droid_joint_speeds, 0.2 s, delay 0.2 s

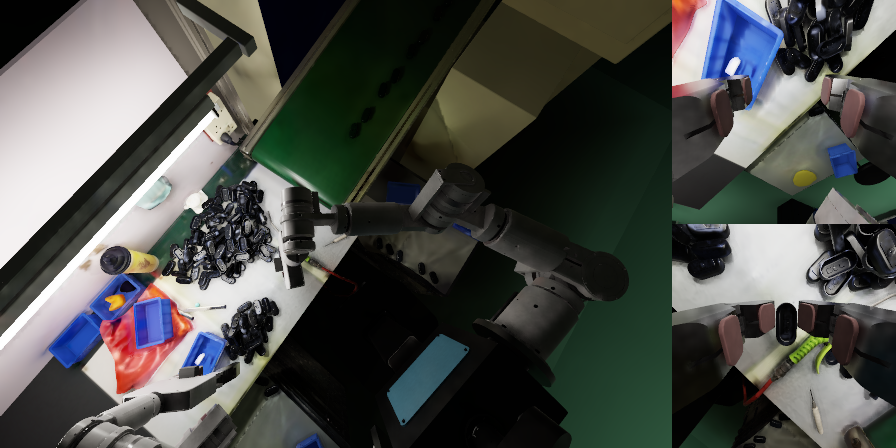R joints 1 110 27 -34 70 92 -7, 538 96 57, 13 19 -97, 83 -56 0, 28. L joints -150 -72 113 -105 -69 149 -23, 440 453 113, -8 0 -100, -63 -77 5, 102. Camera 383 5 1037, 14 -15 -98, -70 -72 1

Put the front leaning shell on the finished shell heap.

[-0.04, -0.12, 0.03, -0.65, 0.43, -0.61, -0.35, 0.73, 0.00, 0.00, 0.00, 0.00, 0.00, 0.00, 0.00, 0.00]
